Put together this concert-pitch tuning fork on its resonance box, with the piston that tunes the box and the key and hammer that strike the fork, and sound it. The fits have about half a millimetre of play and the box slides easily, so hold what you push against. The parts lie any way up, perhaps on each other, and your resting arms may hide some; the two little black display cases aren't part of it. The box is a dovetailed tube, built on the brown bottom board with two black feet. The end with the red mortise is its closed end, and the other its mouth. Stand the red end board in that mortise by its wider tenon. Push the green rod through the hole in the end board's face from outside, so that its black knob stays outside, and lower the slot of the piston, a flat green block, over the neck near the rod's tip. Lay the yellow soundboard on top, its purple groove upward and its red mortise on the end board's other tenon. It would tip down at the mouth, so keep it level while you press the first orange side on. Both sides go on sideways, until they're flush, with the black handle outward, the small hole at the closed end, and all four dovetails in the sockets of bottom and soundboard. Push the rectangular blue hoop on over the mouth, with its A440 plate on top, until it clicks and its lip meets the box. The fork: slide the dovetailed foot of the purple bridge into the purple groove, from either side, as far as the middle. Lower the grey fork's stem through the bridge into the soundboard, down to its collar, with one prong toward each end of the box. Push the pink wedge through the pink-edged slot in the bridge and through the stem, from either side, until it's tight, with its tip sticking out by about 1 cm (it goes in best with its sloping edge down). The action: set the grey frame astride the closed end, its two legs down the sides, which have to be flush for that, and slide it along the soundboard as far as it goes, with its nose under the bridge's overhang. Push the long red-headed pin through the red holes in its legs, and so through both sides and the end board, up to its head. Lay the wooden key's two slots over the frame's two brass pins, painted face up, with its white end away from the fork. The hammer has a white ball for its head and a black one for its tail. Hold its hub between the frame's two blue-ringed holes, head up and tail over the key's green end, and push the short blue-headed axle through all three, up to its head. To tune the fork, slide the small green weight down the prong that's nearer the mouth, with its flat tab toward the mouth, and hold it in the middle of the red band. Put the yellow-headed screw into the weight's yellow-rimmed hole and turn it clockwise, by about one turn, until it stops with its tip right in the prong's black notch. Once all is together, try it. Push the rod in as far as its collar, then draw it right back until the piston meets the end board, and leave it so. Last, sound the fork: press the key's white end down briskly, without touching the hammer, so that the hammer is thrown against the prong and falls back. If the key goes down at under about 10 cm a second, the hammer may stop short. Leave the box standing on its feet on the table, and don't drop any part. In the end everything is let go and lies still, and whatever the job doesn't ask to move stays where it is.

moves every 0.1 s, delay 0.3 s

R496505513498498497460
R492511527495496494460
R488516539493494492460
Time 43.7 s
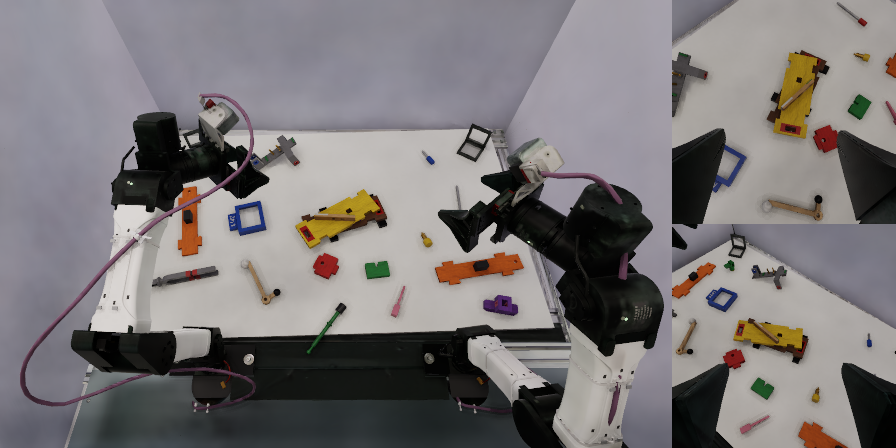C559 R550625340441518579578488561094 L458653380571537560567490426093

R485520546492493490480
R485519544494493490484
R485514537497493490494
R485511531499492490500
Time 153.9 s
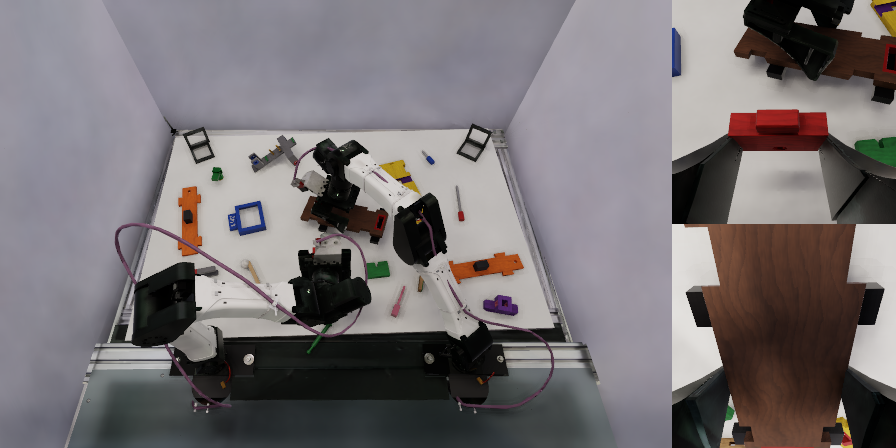C559 R504731394484599502534504594084 L493708356499526597600500501063

R497496493503531498490
R496496494503531498490
R496496494504530499490
R495496495504530499490
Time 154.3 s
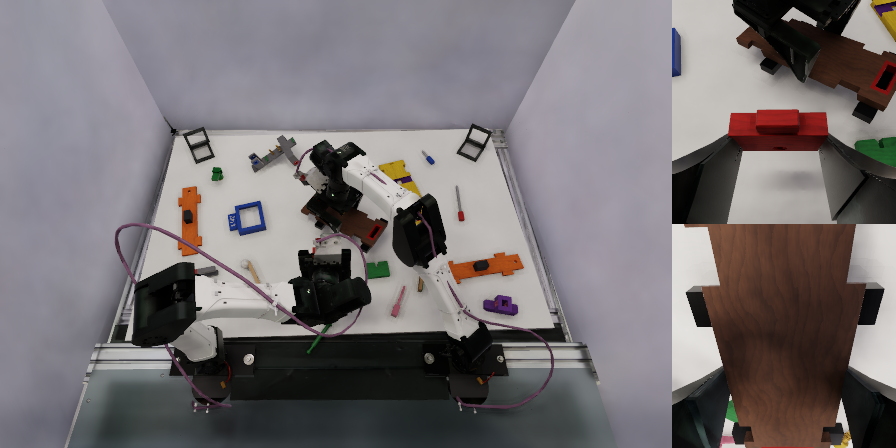C559 R503731393489599507562502579084 L493708356499526597600500501063

R495497496504531499490
R495496497504531500490
R494497498505531500490
R494497498505531501490
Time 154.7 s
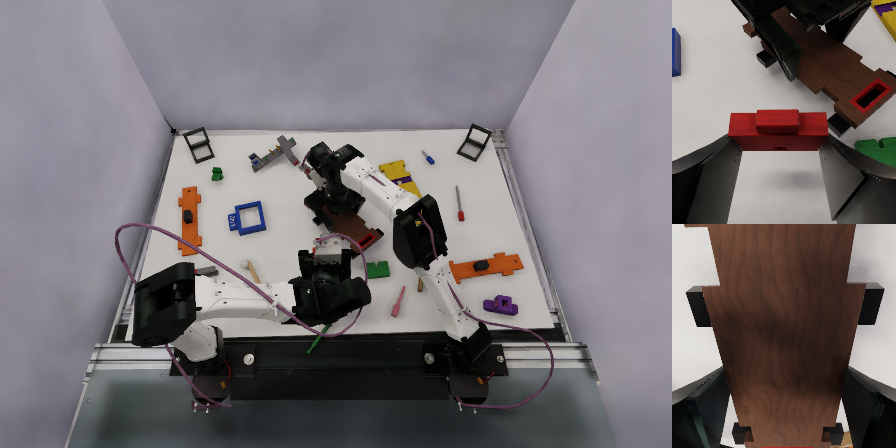C559 R502731391491599511579500562084 L493708356499526597600500501063

R494496499506530501490
R493496499506530502490
R492496500507530502490
R494502501506524502490
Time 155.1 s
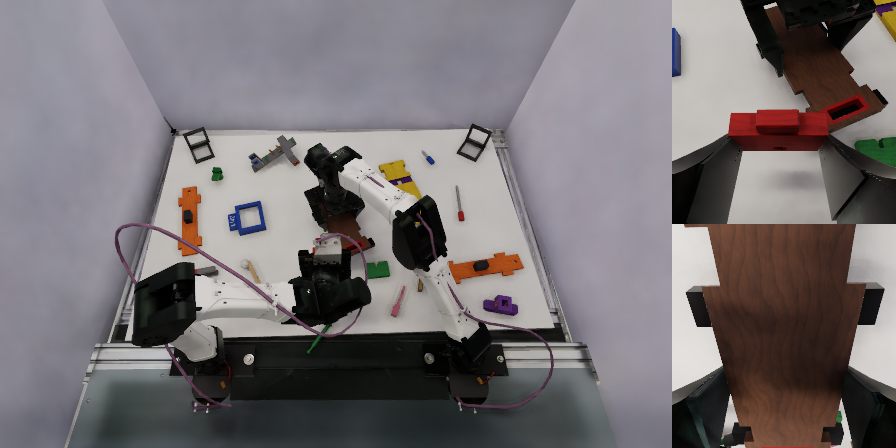C559 R500730391495599516593499538084 L493708356499526597600500501063

R496507502505518501490
R497510502504512500490
R498510503504508500490
R498510503504506500490
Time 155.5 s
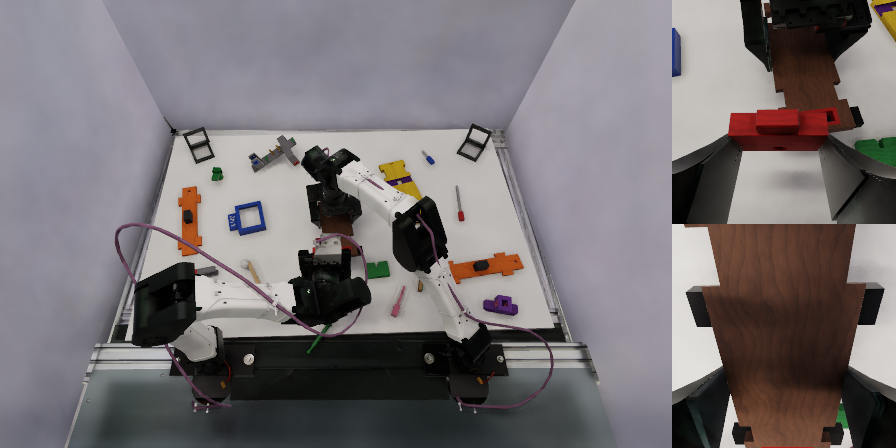C559 R498731390498598521599499512084 L493708356499526597600500501063

R498511502504505500490
R498510502503504500490
R497506502504503500490
R497502503504502500490
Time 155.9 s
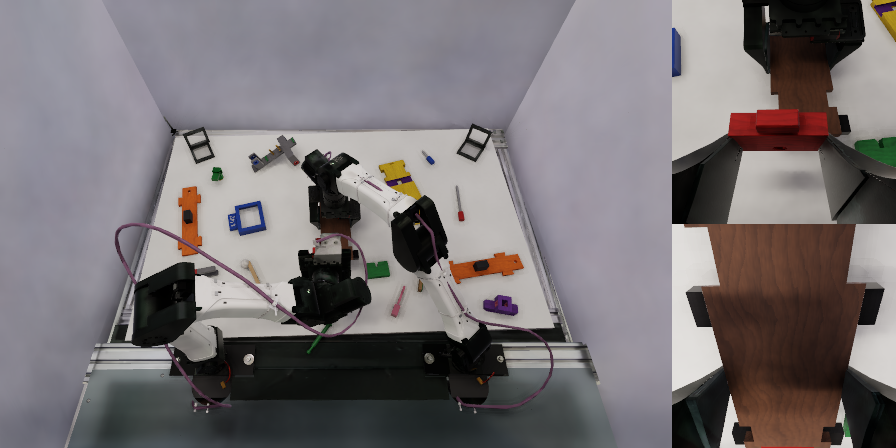C559 R498734391500598521600499505084 L493708356499526597600500501063

R498502502504502500490
R499501501503501500490
hold
hold
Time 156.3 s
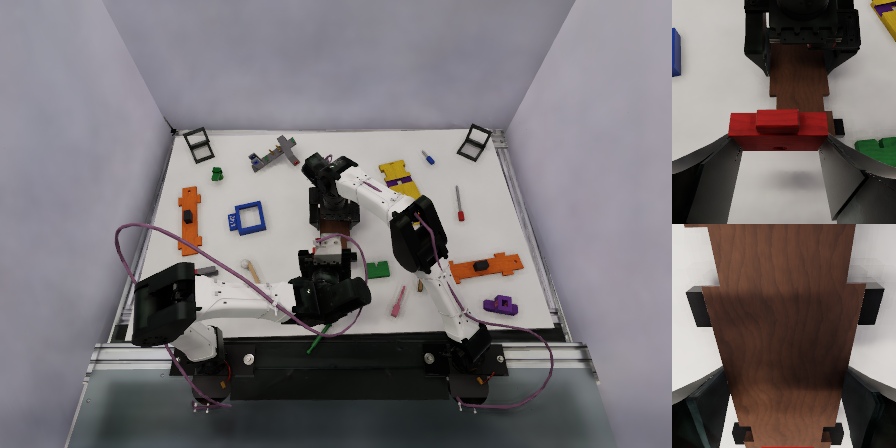C559 R498736391500598522600500503084 L493708356499526597600500501063

R499497501
R498496501
R499497501
hold
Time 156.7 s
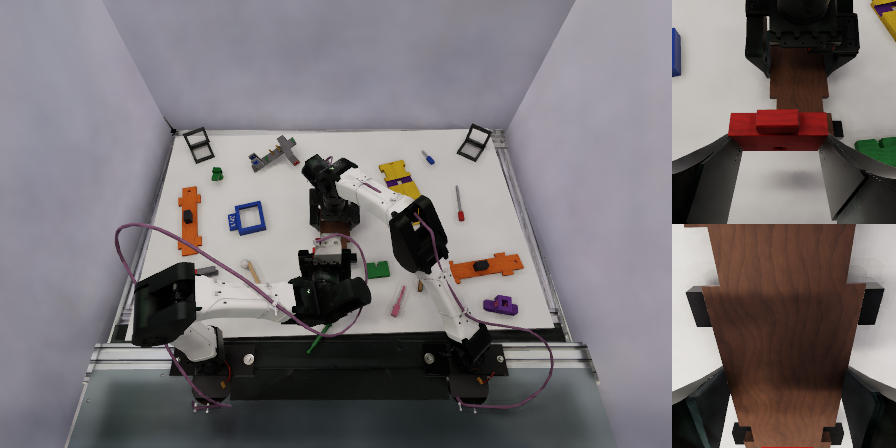C559 R498737391500597523600499502084 L493708356499526597600500501063

hold
R501502500
R501502500
hold
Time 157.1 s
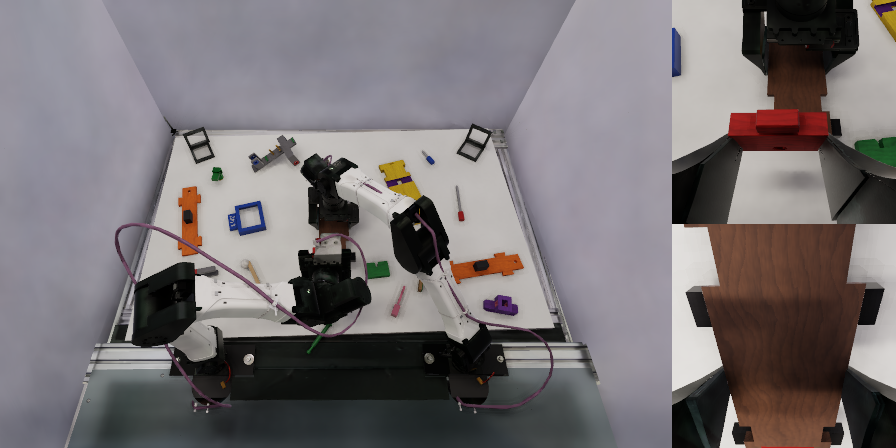C559 R497735391499597525600500502084 L493708356499526597600500501063

R501505500
R500508499
R500511499
R500513499
R499510500
R498509501
R498508501
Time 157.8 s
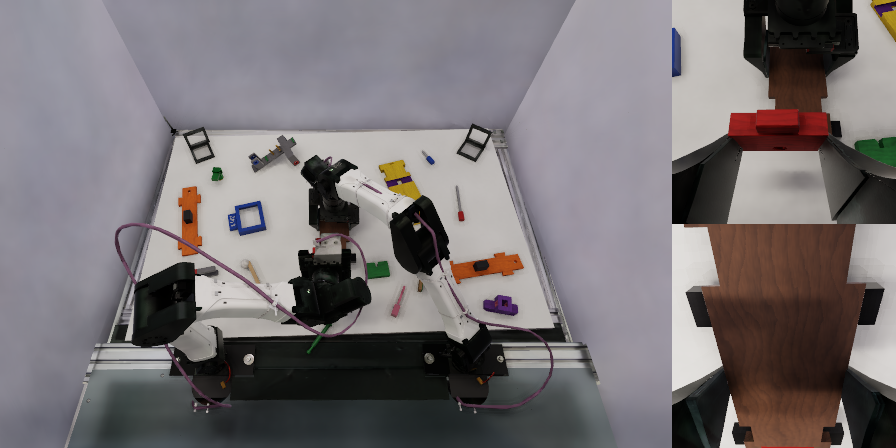C559 R498737391500597525600499502084 L493708356499526597600500501063

R498509501
R499511500
R500509499
R500508500
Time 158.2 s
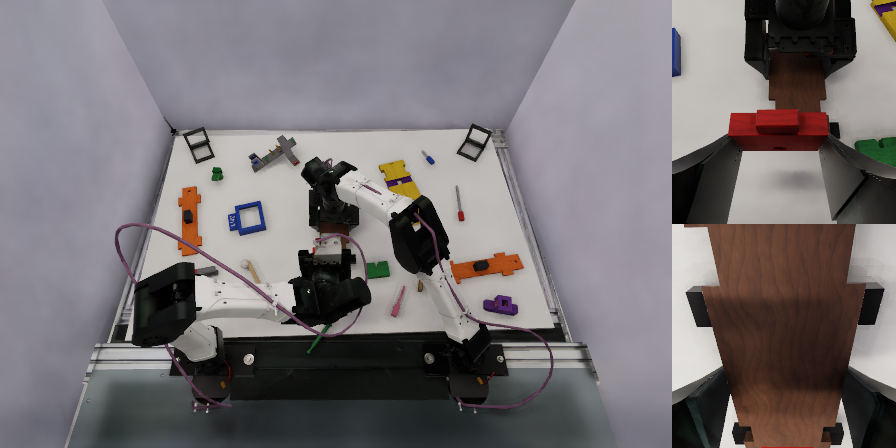C559 R498738391500597525600500502084 L493708356499526597600500501063

R500507499
R499506499
R500506500
R499506499
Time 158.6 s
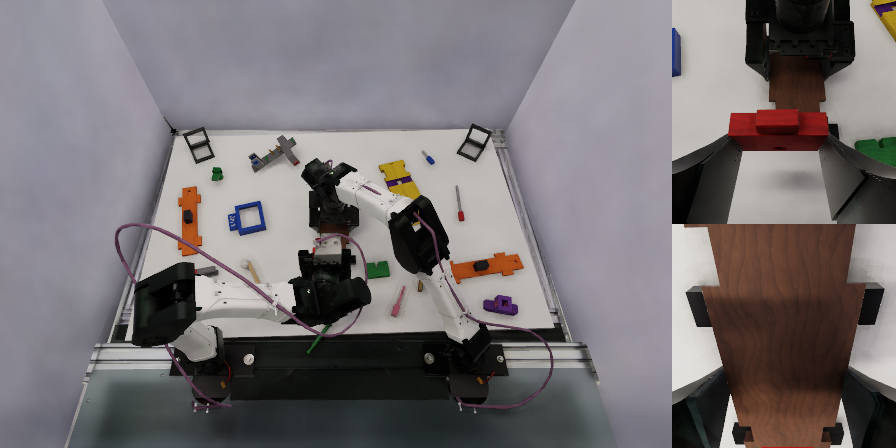C559 R498739391500597525600500502084 L493708356499526597600500501063

R500506499
R500506499
R500505499
R500505499
R500505499
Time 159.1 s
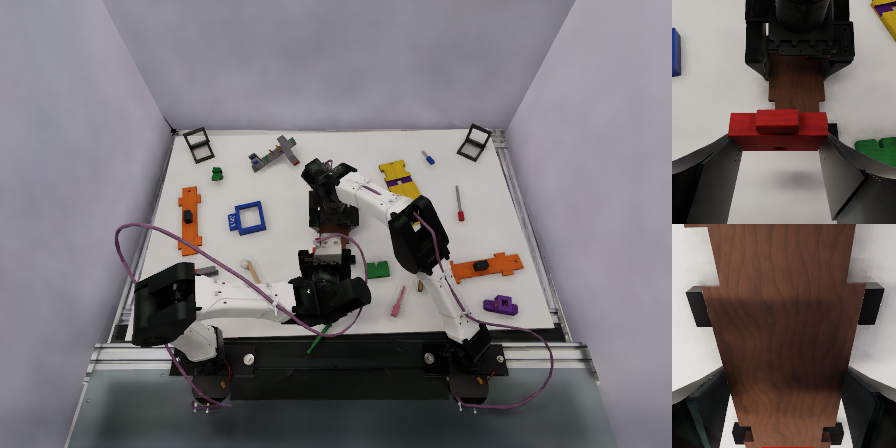C559 R497740391499597526600500502084 L493708356499526597600500501063

R500504499
R500504499
R500504499
R500504499
R500504499
R501504500
R501503500
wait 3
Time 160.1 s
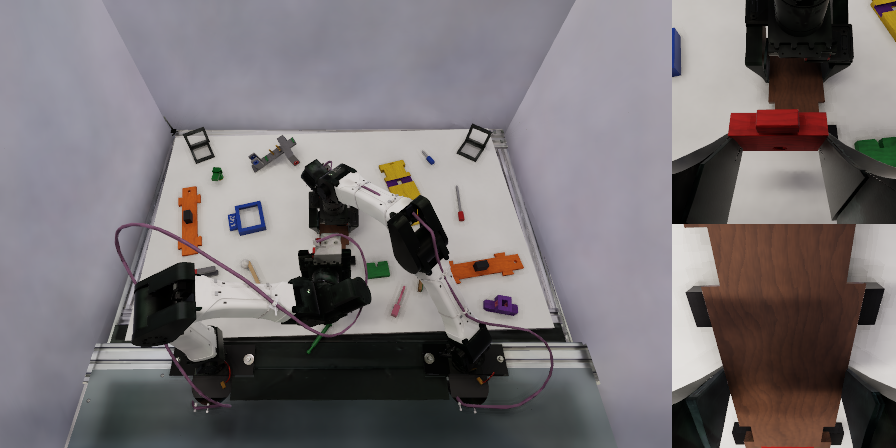C559 R497740391500597525600500502084 L493708356499526597600500501063

L505509510
L510518519
L514524524
L511525524
L507523518
L504521512
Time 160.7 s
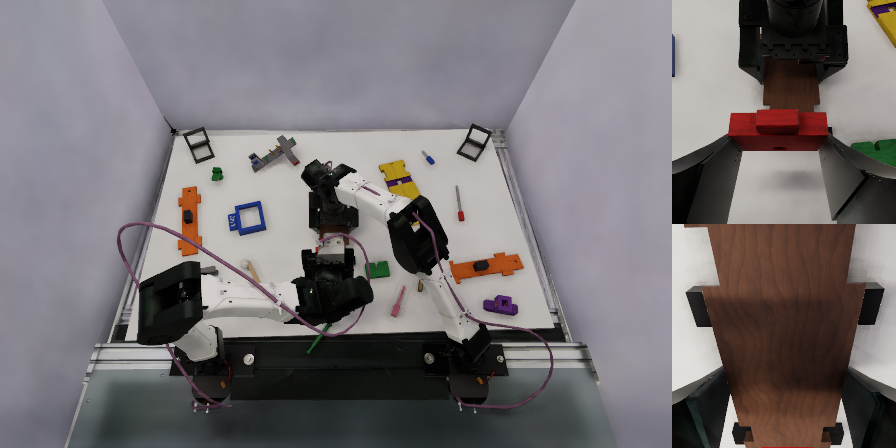C559 R497740391500597525600500502084 L495710358499525597600500501063

L501521508
L498521507
L497519507
L496518506
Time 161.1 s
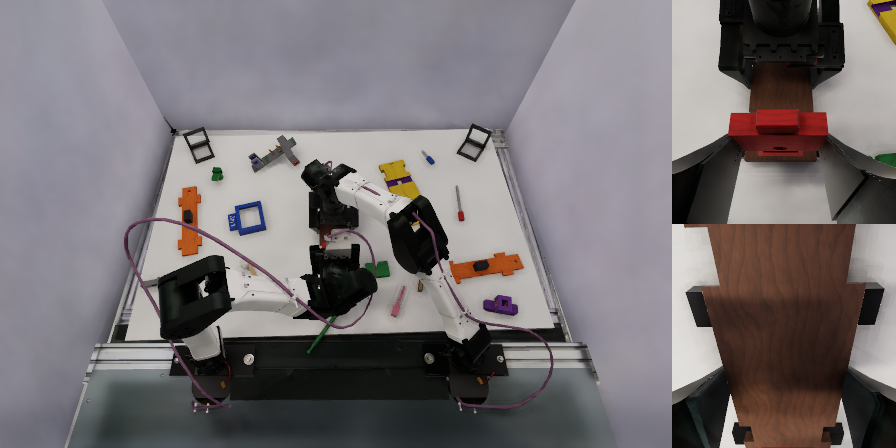C559 R497740391500597525600500502084 L498716363498525597600500502063

L496517506
L496517505
L496517505
L495514504
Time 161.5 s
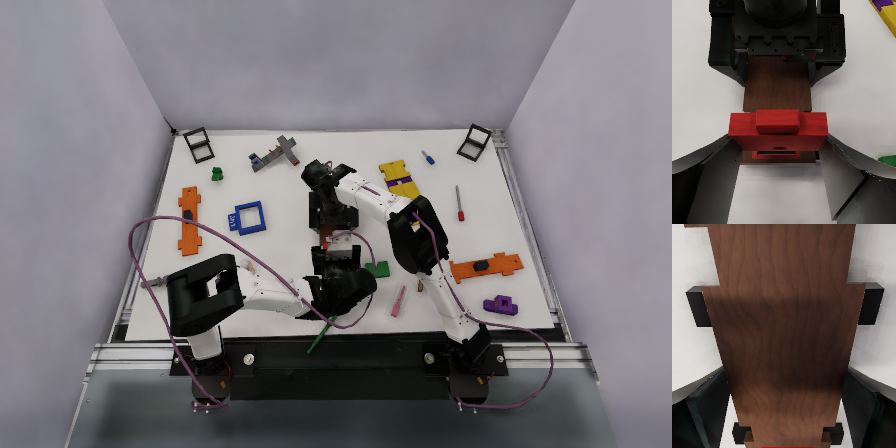C559 R497740391500597525600500502084 L499719364499525597600499501063

L494511503
L493509502
L493509502
L492509502
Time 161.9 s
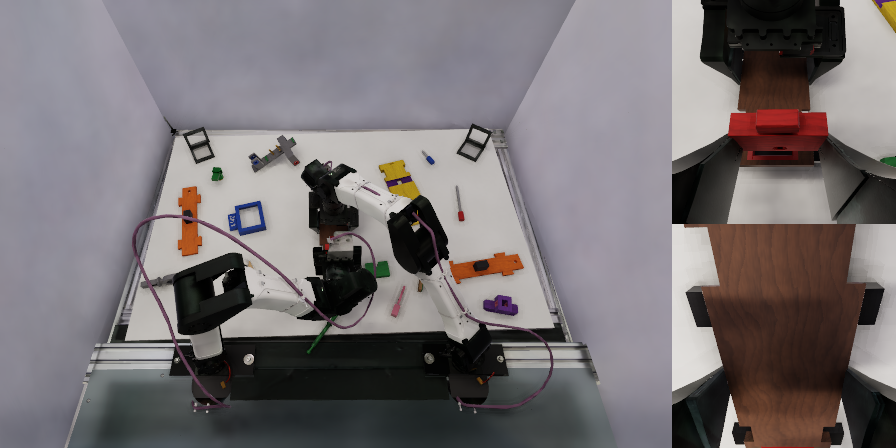C559 R497740391500597525600500502084 L500722365499525597600499501063

L492509502
L493508502
L497504501
hold
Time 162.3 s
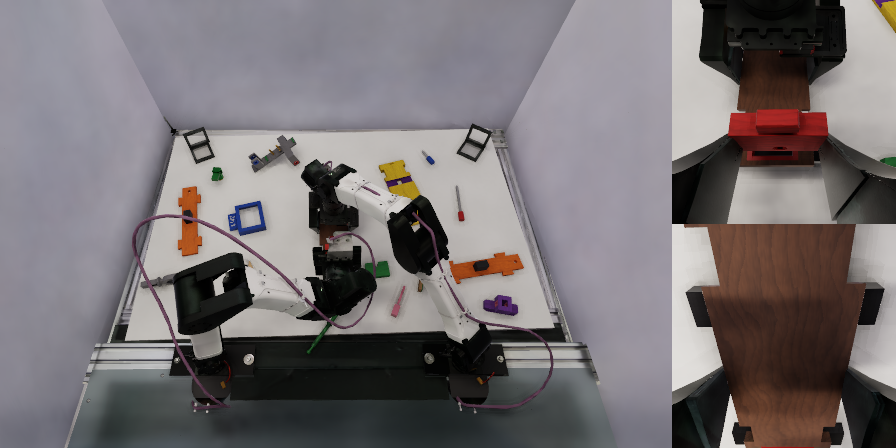C559 R497740391500597525600500502084 L499722365499525597600499501063

hold
hold
hold
hold
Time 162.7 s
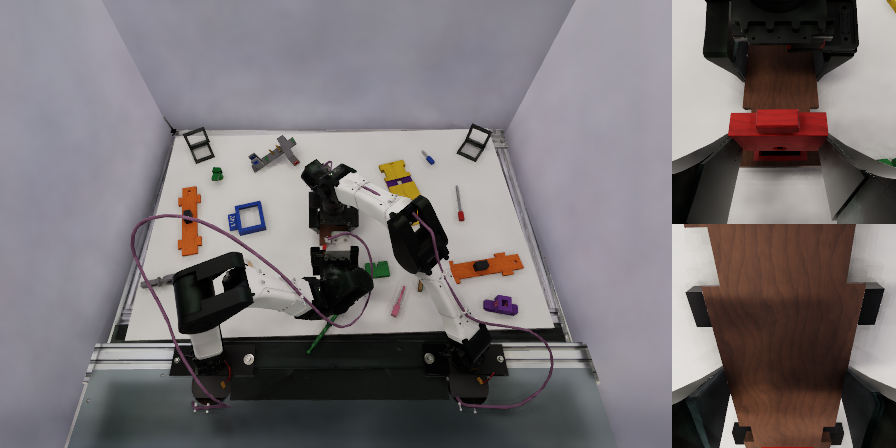C559 R497740391500597525600500502084 L498724365499526597600500501063

L500502500
L500505500
L500507500
L499508500
L500508500
L500507500
L501507501
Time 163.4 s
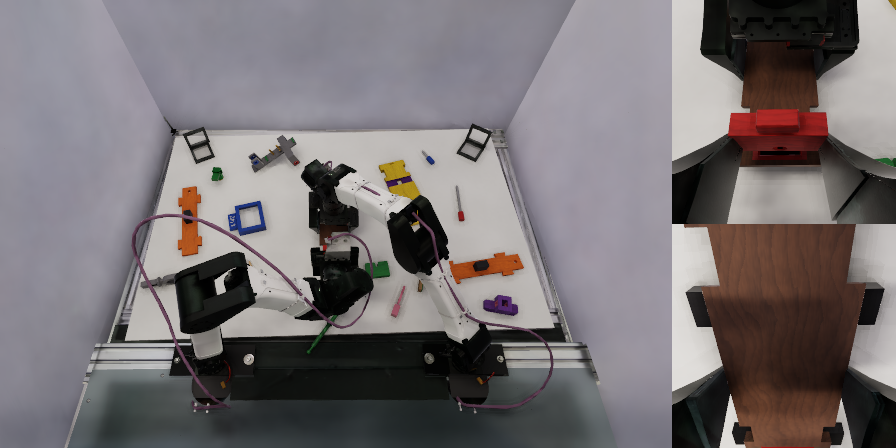C559 R497740391500597525600500502084 L498725365499526597600500501063

L500507501
L501506501
L500506501
L501504501
